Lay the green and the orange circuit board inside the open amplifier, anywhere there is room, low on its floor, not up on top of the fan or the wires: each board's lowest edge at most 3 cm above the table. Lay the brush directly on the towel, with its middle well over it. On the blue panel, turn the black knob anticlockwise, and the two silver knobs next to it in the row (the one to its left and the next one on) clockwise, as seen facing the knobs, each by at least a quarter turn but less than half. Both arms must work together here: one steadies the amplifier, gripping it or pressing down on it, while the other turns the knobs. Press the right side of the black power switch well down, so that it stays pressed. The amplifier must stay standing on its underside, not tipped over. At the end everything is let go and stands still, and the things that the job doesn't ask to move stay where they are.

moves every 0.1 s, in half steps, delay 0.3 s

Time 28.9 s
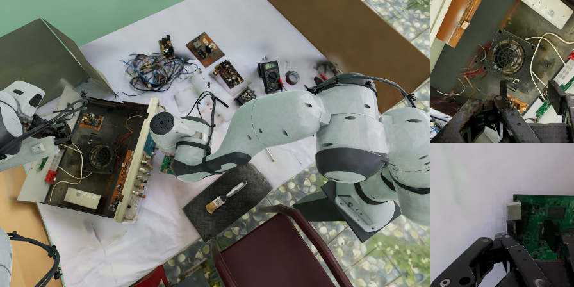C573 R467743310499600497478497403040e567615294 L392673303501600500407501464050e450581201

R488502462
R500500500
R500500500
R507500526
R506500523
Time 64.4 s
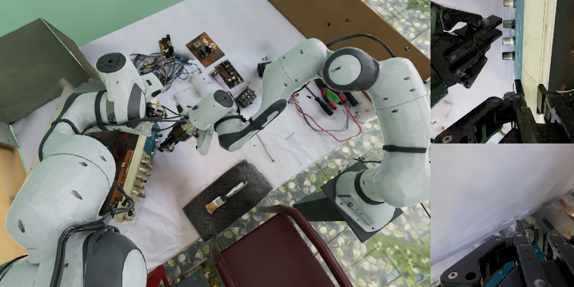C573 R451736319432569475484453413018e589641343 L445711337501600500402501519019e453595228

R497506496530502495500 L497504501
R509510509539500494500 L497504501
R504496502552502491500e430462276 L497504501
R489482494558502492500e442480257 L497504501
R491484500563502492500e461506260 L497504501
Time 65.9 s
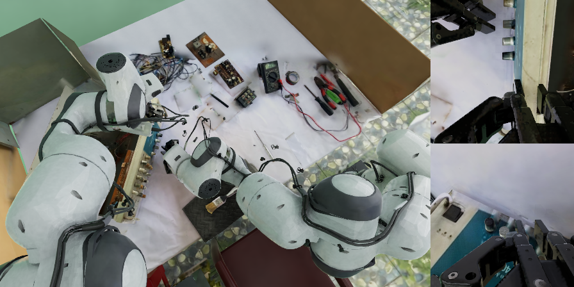C573 R452735319447568551483550415018e565629248 L445711337501600500402501519019e453595228

R500500504 L497504501
R500498504 L497504501
L497504501
L497504501
L497504501
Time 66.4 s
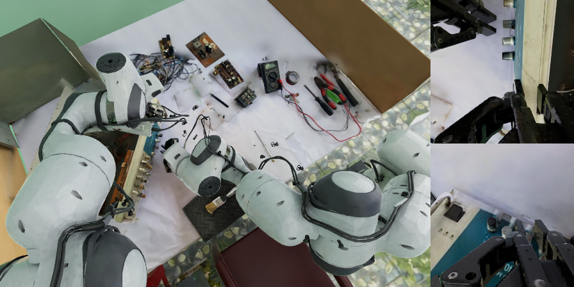C573 R452735319447568551483550415018e565629249 L445711337501600500402501519019e453595228

L497504501
L497504501
L497504501
L497504501
R492502503 L497504501
R484504505 L497504501
R477506506 L497504501
R477506506 L497504501
R487504502500500500481 L497504501
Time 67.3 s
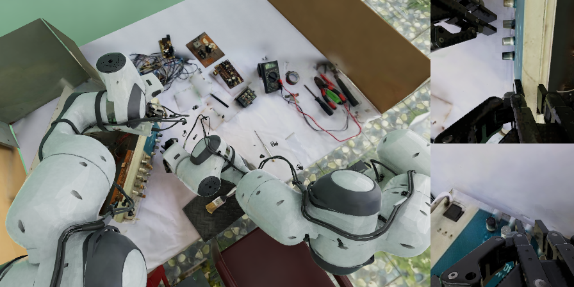C573 R451735319447568551484550415018e564629250 L445711337501600500402501519019e453595228

R495502502502500501481 L497504501
R500500500502500501484 L497504501
R500500500500500500486 L497504501
R501502498485500503486 L497504501
R501502498469500507486 L497504501
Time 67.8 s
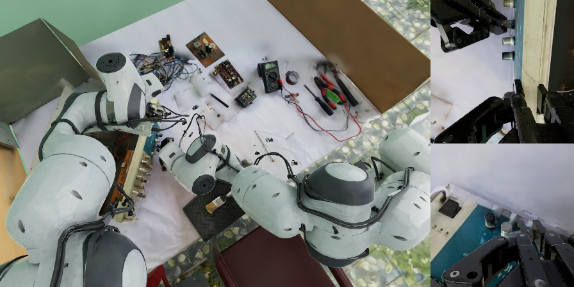C573 R448736320447568551484551415014e563629254 L445711337501600500402501519019e453595228

R499502497462498507490 L497504501
R499502497465498507490 L497504501
R501502498466498505490 L497504501
R501502498465498507490 L497504501
R501502498465498507490 L497504501
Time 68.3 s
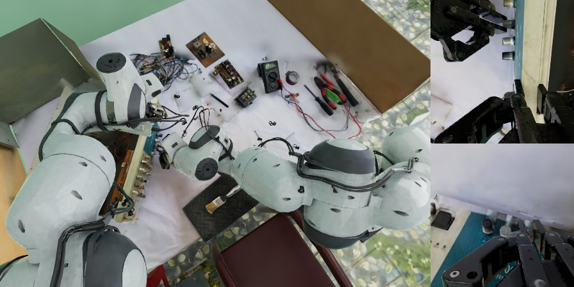C573 R448736320444574537481532407014e562624266 L445711337501600500402501519019e453595228

R501502498465498507490 L497504501
R501502498466498505490 L497504501
R501502498465498507490 L497504501
R501502498465498507490 L497504501
R501504498465498507490 L497504501
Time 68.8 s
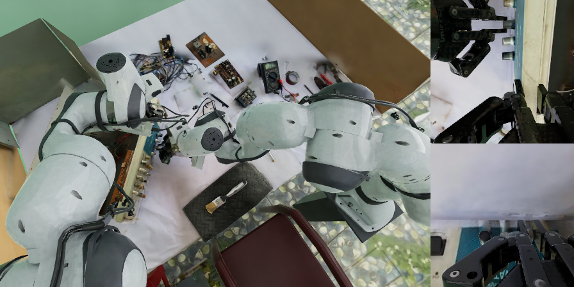C573 R448736319439578512480500402014e565619294 L445711337501600500402501519019e453595228

R501504498465498507490 L497504501
R501504498465498507490 L497504501
R501504498465498507490 L497504501
R501504498465498507490 L497504501
R503504499479498505490 L497504501
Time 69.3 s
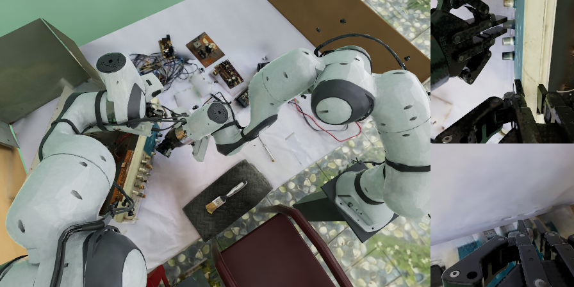C573 R448736319434574488481468407014e577628327 L445711337501600500402501519019e453595228

R502506501493498501490 L497504501
R502506501502500496514 L497504501
R502506501501500498505 L497504501
R502506501500502500505 L497504501
R503506499 L497504501
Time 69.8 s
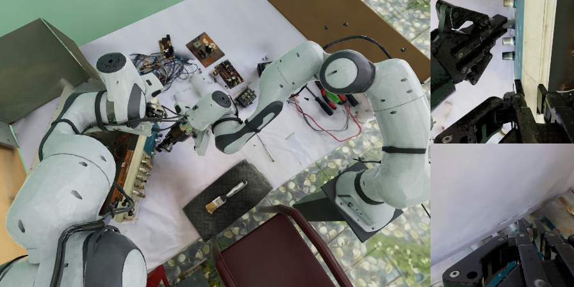C573 R447736318432568473484450415014e588644344 L445711337501600500402501519019e453595228

R500504496 L498504499
L497504501
L497504501
L497504501
L497504501
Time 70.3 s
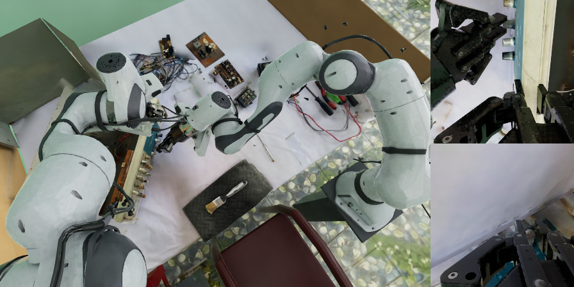C573 R448736318432568474484451415018e588642344 L444711337501600500402501519019e453595228

L497504501
L497504501
L497504501
L497504501
R514498498 L497504501
R529496497 L497504501
R531490505517494498515 L497504501
R523486517533488497515 L498504499
R509480523542488497513 L497504501
R506486514542488497500 L497504501
R506498510523494499500 L497504501
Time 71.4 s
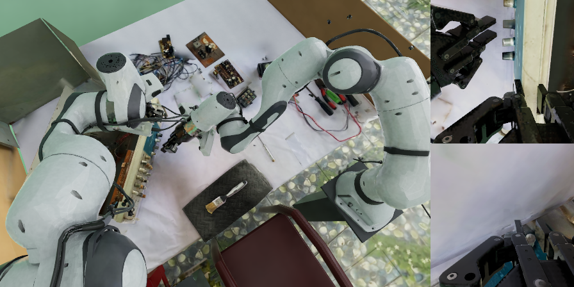C573 R452736320433571477486458410025e588636342 L444711337501600500402501519019e453595228

R504502502 L497504501
R506510501 L497504501
R504506505 L497504501
R500500496 L497504501
R500502496 L498504499
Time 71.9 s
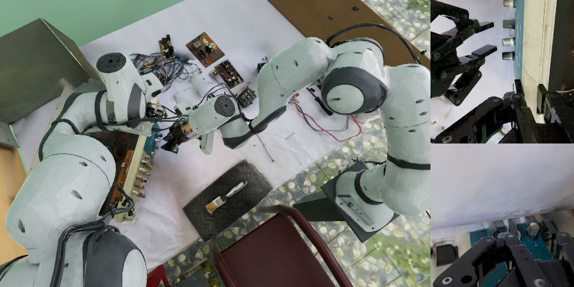C573 R453733323435575490491480403034e580622329 L444711337501600500402501519019e453595228

L497504501
L497504501
L497504501
L498504499
L497504501
L497504501
L497504501
R495500502 L497504501
R487500502 L497504501
R481500506 L497504501
R481500506 L498504499
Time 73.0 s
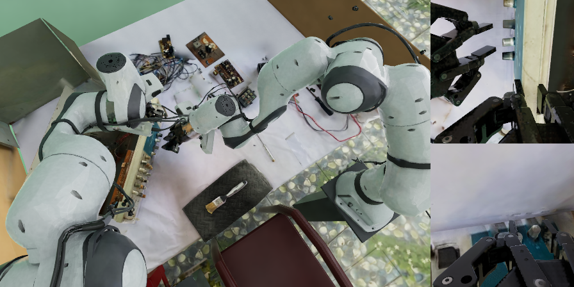C573 R453733323435575490492479403034e581623330 L444711337501600500402501519019e453595228

R482500504 L498504499
R482500504 L498504499
R487500500 L497504501
R495500497 L498504499
R496502495497500501500 L500504500
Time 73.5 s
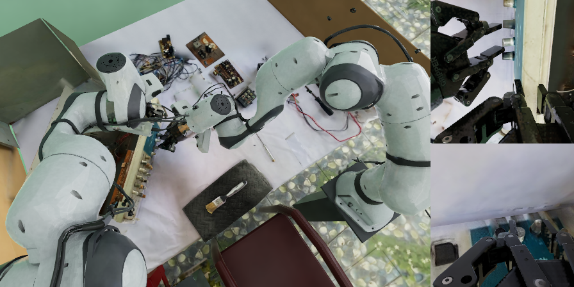C573 R449733323435575489492479403034e581626332 L444711337501600500402501519019e453595228

R497504494493500501500 L500504500
R496506491490500502500 L500504500
R497508489490498502500 L500504500
R496510487491500500500 L500504500
R495512484491500500500 L500504500
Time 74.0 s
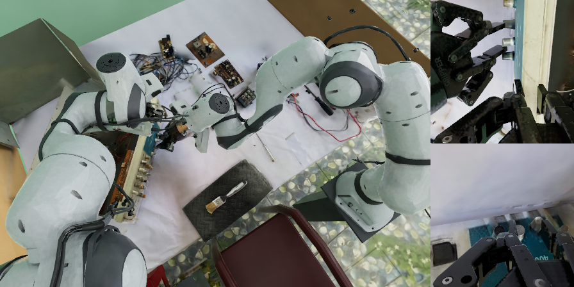C573 R449733323435575488492477403034e582628334 L444711337501600500402501519019e453595228

R494514481491498500500 L500504500
R495514479488498501500 L500504500
R494516477488498501500 L500504500
R495518475489498499500 L502504501
R500500500500500500500 L502504501
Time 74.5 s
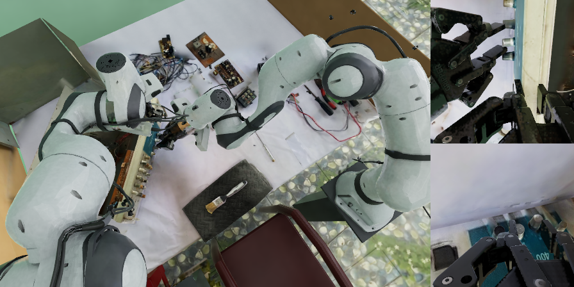C573 R448732324433572483492470405034e585632339 L444711337501600500402501519019e453595228

R500500500500500500500 L502504501
R503500508 L504504502
R501500507 L504504502
R500500509e503502504 L504504502
L504504502
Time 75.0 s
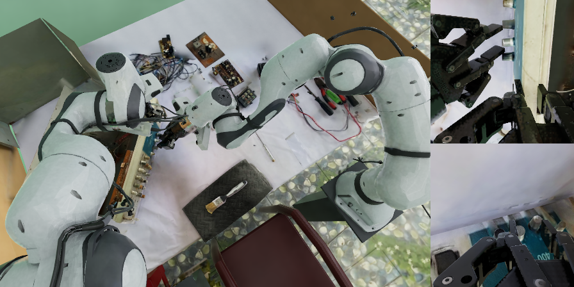C573 R449732323433571480492467406034e587635342 L444711337500600500402500519019e453595228

L504504502
L504504502
L504504502
R510502498503500499487 L504504502
R520500497505500498487 L504504502
R522500498521504495490 L504504502
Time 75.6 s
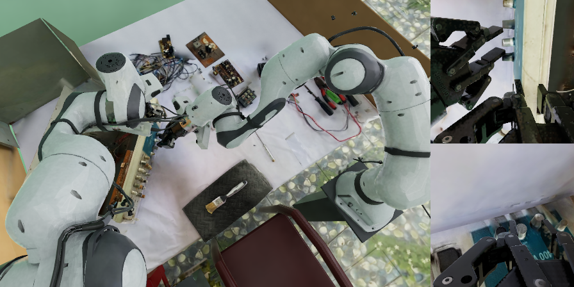C573 R449732324433571481492467406034e587634341 L444711337500600500402500519019e453595228

R515502497531506493500 L504504502
R497488494524506497500 L504504502
R495496493529504497500 L504504502
R509512514539504494500 L504504502
R502496510551506493500e424468266 L504504502
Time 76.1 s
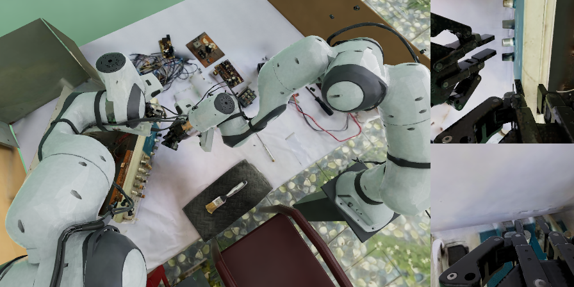C573 R453733325435576491490480403021e581623330 L444711337500600500402500519019e453595228

R488478496560510493500e435482236 L504504502
R487468507566510494500e454508234 L504504502
R490466515570510496500e473534242 L504504502
R484456510572508497500e489556253 L504504502
R478450502572508497500e507572271 L504504502
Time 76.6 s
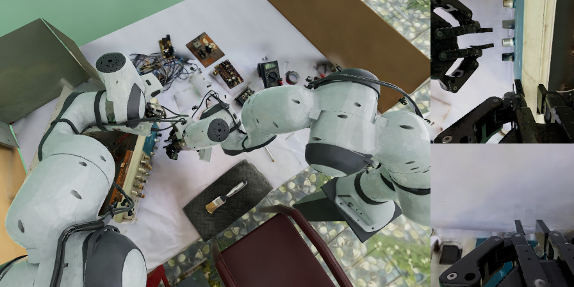C573 R454739324443581515487509401021e566618293 L444711337500600500402500519019e453595228

R483458498547506500500e513552346 L504504502
R496480495520504501500e509528430 L504504502
R505496516 L504504502
R497488523 L504504502
R496492500 L504504502
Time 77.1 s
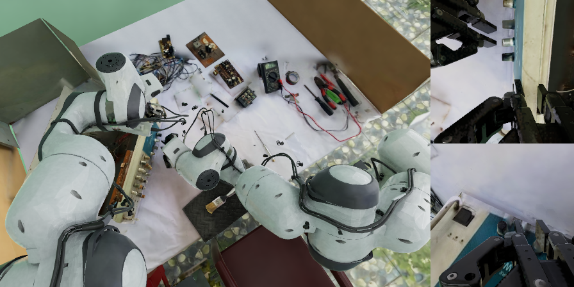C573 R452735323449569551484551415021e564628252 L444711337500600500402500519019e453595228

R499500488 L504504502
R502496501 L504504502
R502496510 L504504502
L504504502
L504504502
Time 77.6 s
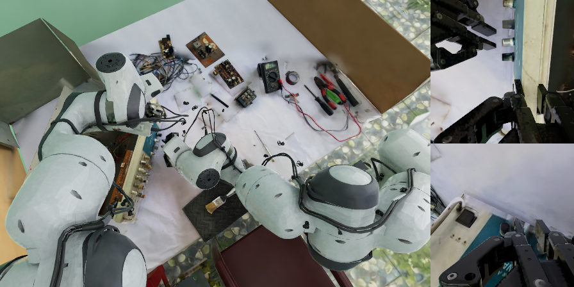C573 R452734325449569551483551415021e564628252 L444711337500600500402500519019e453595228

L504504502
L504504502
L504504502
L504504502
R495498502 L504504502
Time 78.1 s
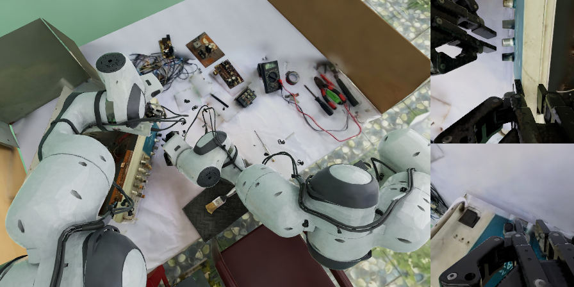C573 R453734326448569551483550415021e564628252 L444711337500600500402500519019e453595228

R491498504 L504504502
R487500504 L504504502
R484502505 L504504502
R485504503 L504504502
R482504504 L504504502
R490504502500498500479 L504504502
R495502502500498500479 L504504502
R500502500500500500482 L504504502
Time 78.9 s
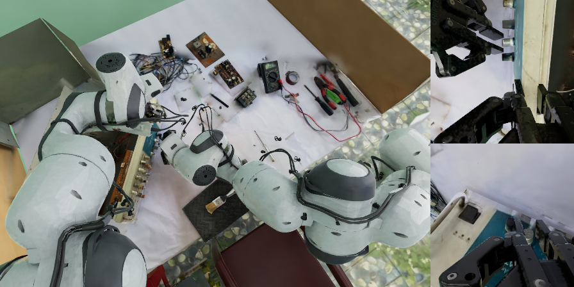C573 R449734327448569551483550415021e563628255 L444711337500600500402500519019e453595228

R500500500500500500486 L504504502
R500500500500500500486 L504504502
R500500500500500500486 L504504502
L504504502
L504504502
L504504502
L504504502
L504504502
L504504502
R500502500487500504490 L504504502
R499504497471500508490 L504504502
R499504497462498507490 L504504502
R499504497463498506490 L504504502
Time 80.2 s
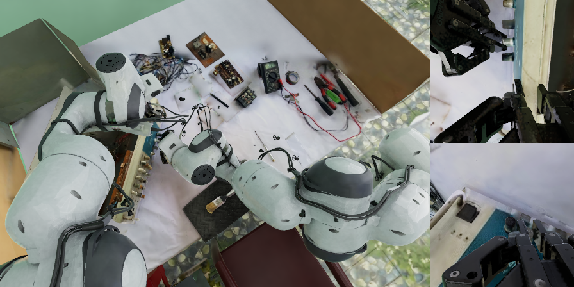C573 R449734327448569550483549415014e562628258 L444711337500600500402500519019e453595228

R499504497465498507490 L504504502
R499504497465498507490 L504504502
R500504496465498507490 L504504502
R500504496464498504490 L504504502
R500504496463498506490 L504504502
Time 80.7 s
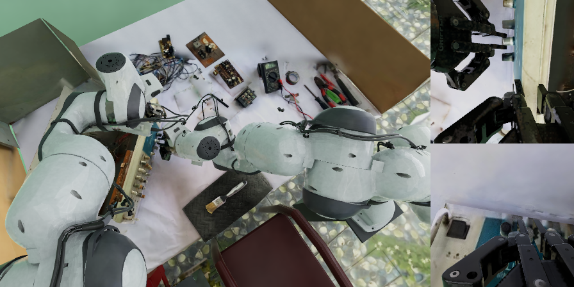C573 R448735326443577527480519404014e563619281 L444711337500600500402500519019e453595228

R500504496465498507490 L504504502
R500504496465498507490 L504504502
R500504496465500507490 L504504502
R500504496463500506490 L504504502
R500504496465498507490 L504504502
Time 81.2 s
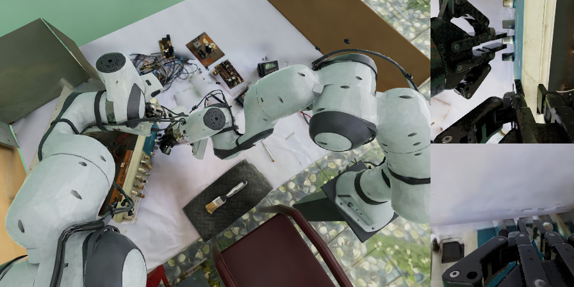C573 R448735325438578502480487403014e572620313 L444711337500600500402500519019e453595228

R500504496465498507490 L504504502
R500504496465498507490 L504504502
R500504496480498503490 L504504502
R501504498494498499490 L504504502
R501506498501500498514 L504504502
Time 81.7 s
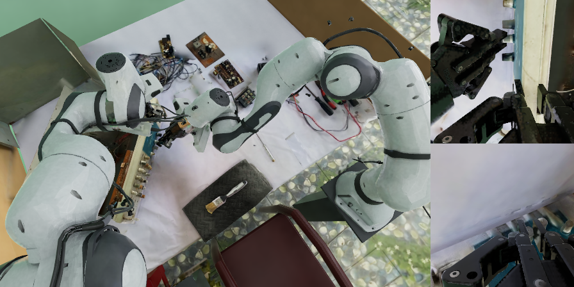C573 R448735324433572480482458411014e585634339 L444711337500600500402500519019e453595228

R501506498501500498506 L504504502
R501506498500502500506 L504504502
L504504502
L504504502
L504504502
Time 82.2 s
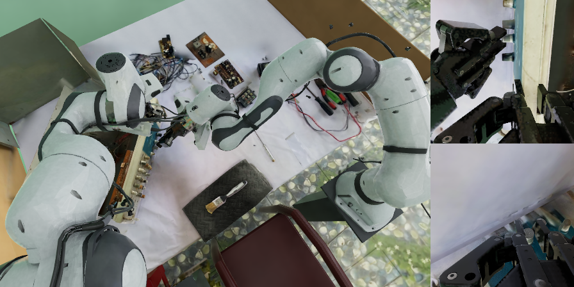C573 R448735323432569473483450415020e589642345 L444711337500600500402500519019e453595228

L504504502
L504504502
L504504502
L504504502
L504504502
L504504502
R512498499 L504504502
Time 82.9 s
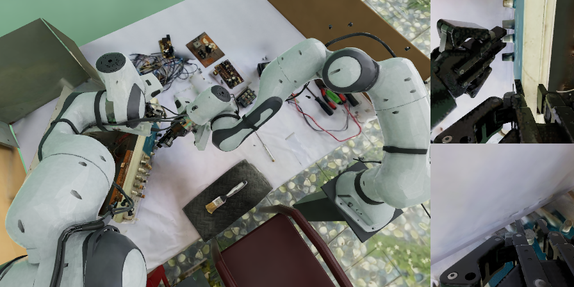C573 R448735323432569474483451415020e589641344 L444711337500600500402500519019e453595228

R524496497 L504504502
R525494495510494498514 L504504502
R517496493521490499514 L504504502
R502496492530488500512 L504504502
R499500488534486500500 L504504502
R498502495521492499500 L504504502
L504504502
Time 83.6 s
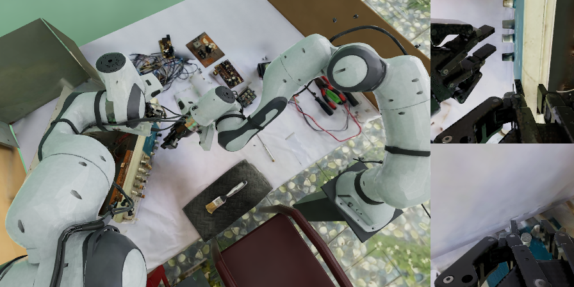C573 R452735323434571477487460409032e589635343 L444711337500600500402500519019e453595228

R502504505 L504504502
L504504502
R497498494 L504504502
L504504502
L504504502
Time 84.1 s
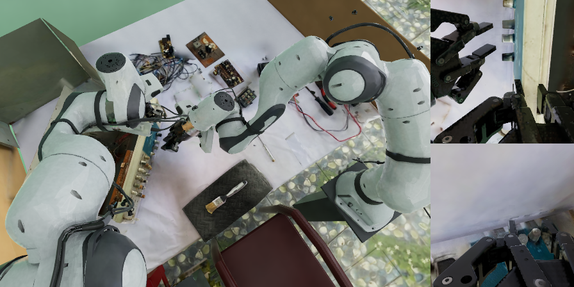C573 R452735322435574483492471405034e584628336 L444711337500600500402500519019e453595228

L504504502
L504504502
L504504502
L504504502
L504504502
L504504502
R495500502 L504504502
R487500502 L504504502
R483500502 L504504502
R483500502 L504504502
R485500503 L504504502
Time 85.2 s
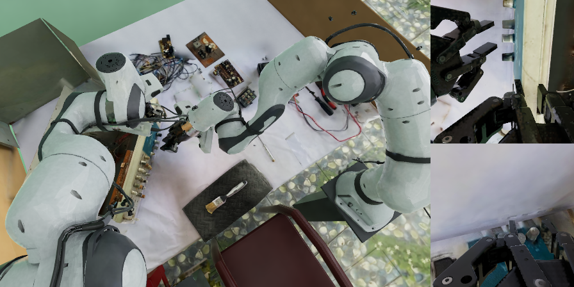C573 R451734322435574483492471405034e584629336 L444711337500600500402500519019e453595228

R485500503 L504504502
R490498497 L504504502
R496496491 L504504502
R498498490496500500500 L504504502
R501500494493502501500 L504504502
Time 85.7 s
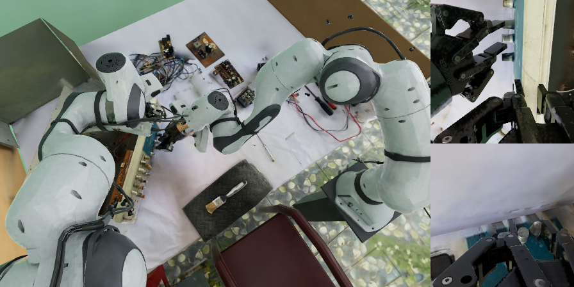C573 R448735322435574483492471405034e583632336 L444711337500600500402500519019e453595228

R500500491492500503500 L504504502
R500500491492500503500 L504504502
R500496491490500502500 L504504502
R499496493490498502500 L504504502
R499496493490498502500 L504504502
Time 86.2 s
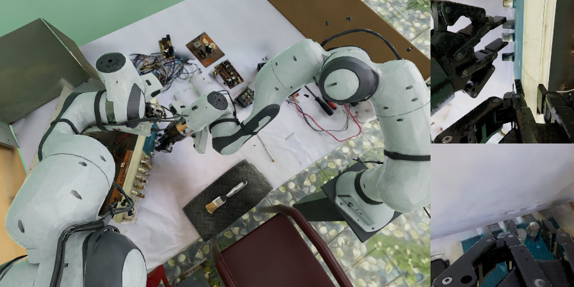C573 R447735321434573480491467406034e583634338 L444711337500600500402500519019e453595228

R499496493491500504500 L504504502
R498496490492500503500 L504504502
R498494490490498502500 L504504502
R499492493490498502500 L504504502
R500492496492498503500 L504504502
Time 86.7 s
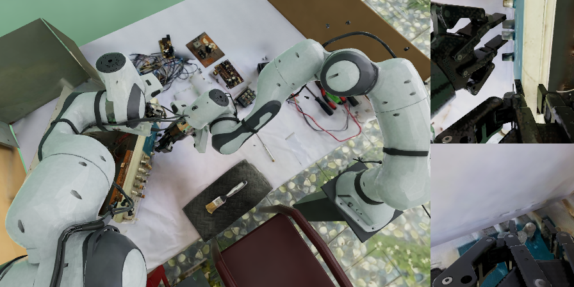C573 R447735320433569475492459409034e587639342 L444711337500600500402500519019e453595228

R501494494492500503500 L504504502
R500496491490500502500 L504504502
R499494493490498502500 L504504502
R500494491490498502500 L504504502
R500494496495498502500 L504504502
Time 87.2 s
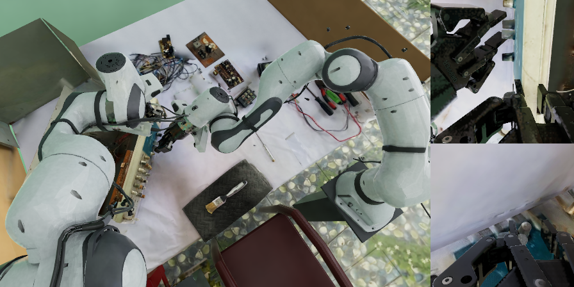C573 R446734319432566469492452413034e590644346 L444711337500600500402500519019e453595228

R500494496 L504504502
R500498500 L504504502
R503500504 L504504502
R512502504 L504504502
R521502502 L504504502
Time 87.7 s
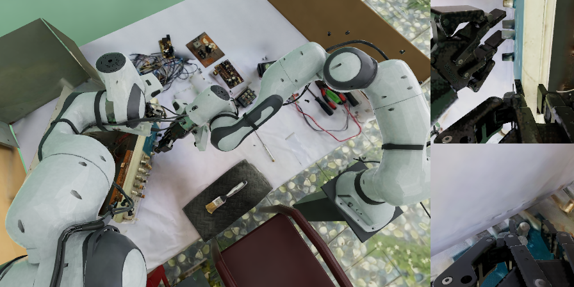C573 R447734318431564466494448415034e592649348 L444711337500600500402500519019e453595228

R530500502498502499487 L504504502
R534498509498504499487 L504504502
R524498528493506496490 L504504502
R514500543488508496500 L504504502
R509502552488510496500 L504504502
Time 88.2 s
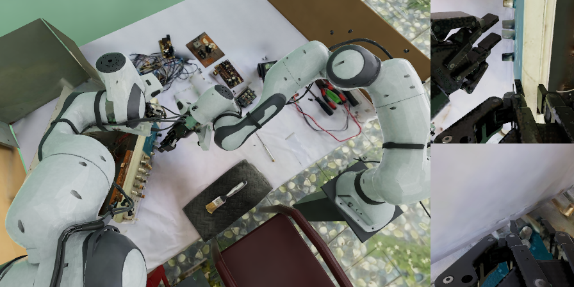C573 R450734319431564466493447416027e595649350 L444711337500600500402500519019e453595228

R508502549488510496500 L504504502
R504498522495504497500 L504504502
R499496506 L504504502
R498498495 L504504502
L504504502
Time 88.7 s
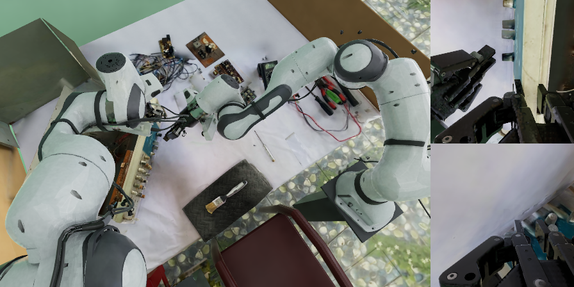C573 R454735330430563466484440421021e601651353 L444711337500600500402500519019e453595228

L504504502
L504504502
L504504502
L504504502
L504504502
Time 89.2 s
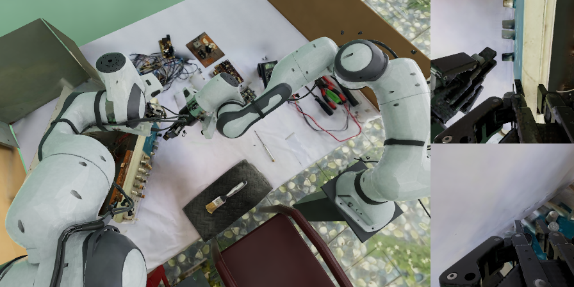C573 R454735330431563465485440421021e601651353 L444711337500600500402500519019e453595228

L504504502
L504504502
L504504502
L504504502
R496500500 L504504502
R491502500 L504504502
R484502501 L504504502
R481504501 L504504502
R480504503 L504504502
R482502504 L504504502
R487500502498500499479 L504504502
R494500499498500499479 L504504502
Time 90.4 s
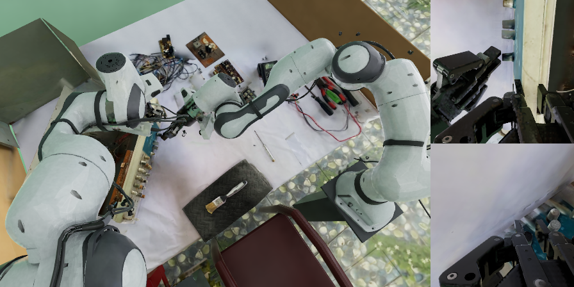C573 R451735331431563466484441421021e600652352 L444711337500600500402500519019e453595228

R498500499500500500482 L504504502
R498502499500500500486 L504504502
R498502499500500500486 L504504502
R498502499500500500486 L504504502
L504504502
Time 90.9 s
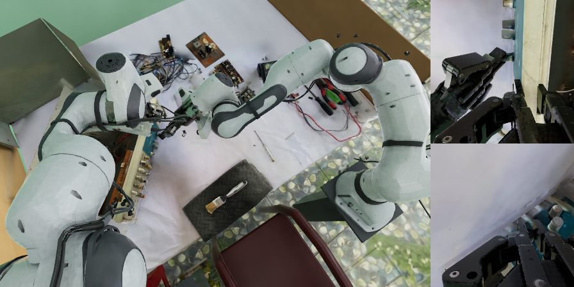C573 R450735331431564466484440421014e597651351 L444711337500600500402500519019e453595228

L504504502
L504504502
L504504502
L504504502
L504504502
R498502499514500498490 L504504502
R499502502530500495490 L504504502
R499502502539500491490 L504504502
R499502502536502492490 L504504502
R499502502535502493490 L504504502
R499502502534502495490 L504504502
R499502502535502493490 L504504502
R499502502535502493490 L504504502
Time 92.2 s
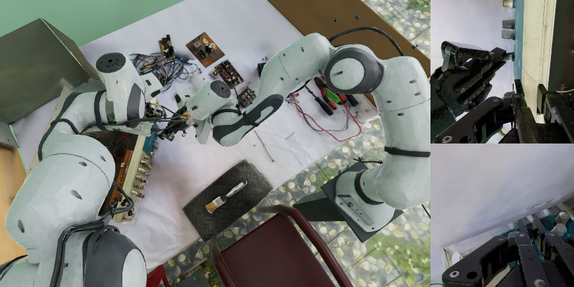C573 R450735331435574484483464408014e587634340 L444711337500600500402500519019e453595228

R499502502535502493490 L504504502
R499502502535502493490 L504504502
R499502502534502495490 L504504502
R499502502535502493490 L504504502
R499502502535502493490 L504504502
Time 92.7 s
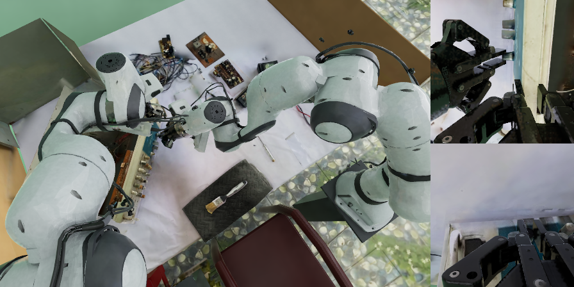C573 R450735332440579509481497402014e571619311 L444711337500600500402500519019e453595228

R499502502535500493490 L504504502
R499502502536500496490 L504504502
R499500502536500496490 L504504502
R499500502537500494490 L504504502
R499500502535502493490 L504504502
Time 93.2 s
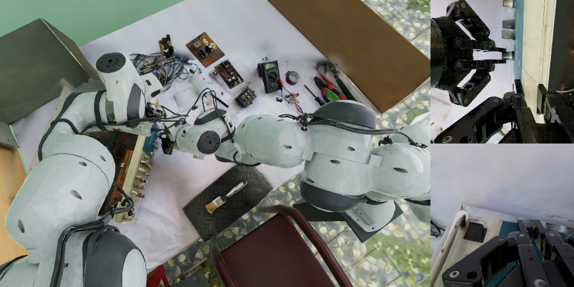C573 R450735332445576534482529406014e562621278 L444711337500600500402500519019e453595228

R499500502535502493490 L504504502
R499500502535500493490 L504504502
R499500502520500497490 L504504502
L504504502
R499502502497500501514e500502500 L504504502
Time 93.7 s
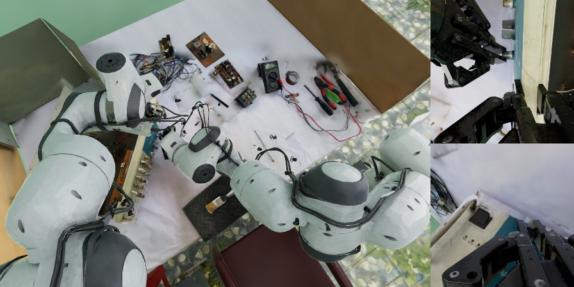C573 R450735332449565557485559421014e562633254 L444711337500600500402500519019e453595228

R499500502500500500507e499506497 L504504502
R499500502500500500507 L504504502
R506506505 L504504502
R505506507 L504504502
R503504499 L504504502
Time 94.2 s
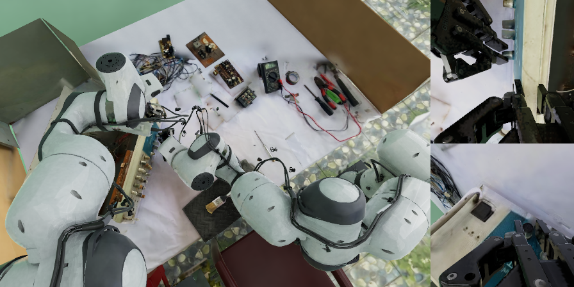C573 R449734332449561560485563424021e562637248 L444711337500600500402500519019e453595228

L504504502
L504504502
L504504502
L504504502
L504504502
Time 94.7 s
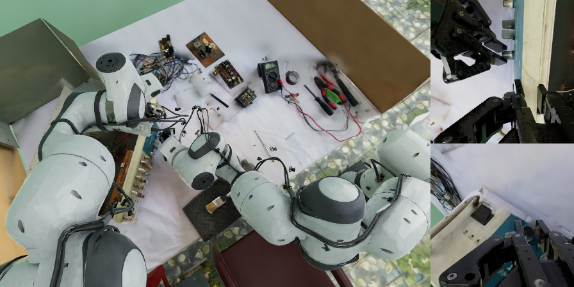C573 R449735332450562560485563424021e562637249 L444711337500600500402500519019e453595228

L504504502
R513498496 L504504502
R527496492 L504504502
R524496492487500504500 L504504502
R512496495471500508500 L504504502
R502498505461498506500 L504504502
R501500507456498506500 L504504502
